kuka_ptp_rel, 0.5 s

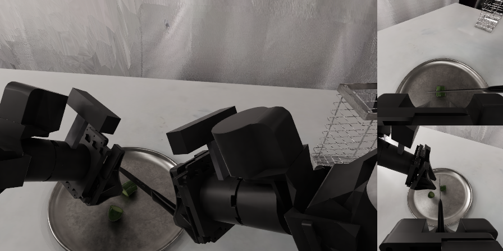R joints 50 91 34 18 2 7, 239 -7 92, 53 58 -62, 69 -72 -8, 14. L joints -20 92 34 19 20 15, 329 124 50, 56 -57 -60, -70 -71 1, 40. Camera -9 16 464, 78 -5 -62, 0 -100 8

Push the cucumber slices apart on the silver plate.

R: PTP_REL {A1 -0.91, A2 1.37, A3 1.74, A4 -1.91, A5 -0.60, A6 -0.16}
R: GRIP(0.0)
L: PTP_REL {A1 -1.15, A2 6.88, A3 1.14, A4 6.40, A5 -1.16, A6 -1.06}
